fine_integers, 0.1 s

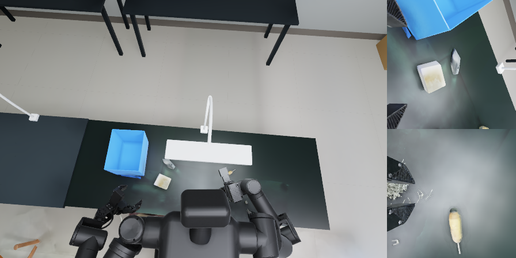R 226 -163 68, 16 6 -99, 39 -92 1, 32. L 158 333 190, 56 -41 -72, -58 -81 1, 108. Camera 51 36 1382, 38 1 -92, 7 -100 2
22558,-16337,6755,-30437,-6240,-2628,3162,15832,33286,19021,25827,-8271,10453,10800

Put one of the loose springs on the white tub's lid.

24145,-15829,6458,-29490,-10516,-1700,3130,15839,33265,19022,25831,-8272,10459,10800
